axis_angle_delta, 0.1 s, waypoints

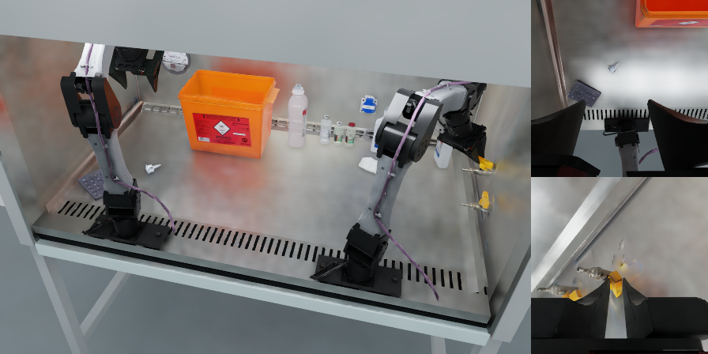R 344 -577 173, 29 -39 -87, 70 -54 47, 17. L 274 352 306, 47 -1 -88, 1 -100 1, 87. Camera -741 -257 907, 75 18 -64, 24 -97 0

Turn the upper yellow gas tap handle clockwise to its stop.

right position: 0.9 -1.4 0.0; rotation: 0.31 -0.39 -0.87 33.5; gripper: 0.0
left position: 0.0 0.0 0.0
